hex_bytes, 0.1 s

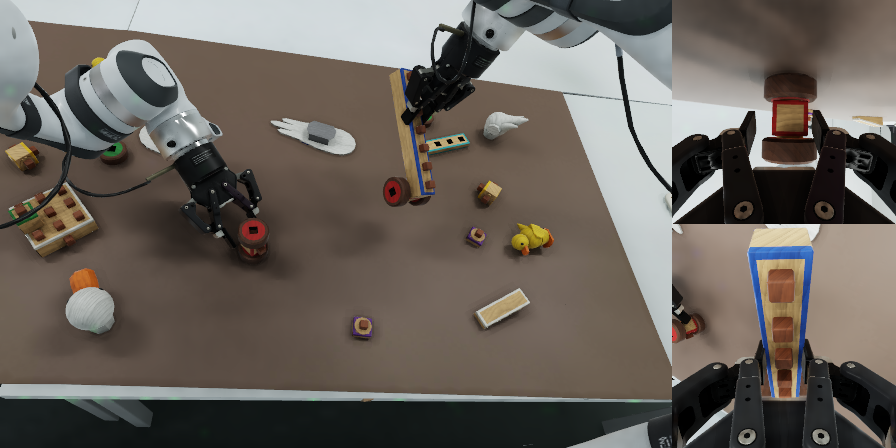R 224 517 555, -34 93 -14, 86 36 37, 32. L -48 669 383, 60 49 -63, 72 2 69, 54. Camera 714, 14 84 53, 99 -16 0

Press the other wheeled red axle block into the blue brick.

7F0803809800800800FF67FF8048127FC7FC80C639
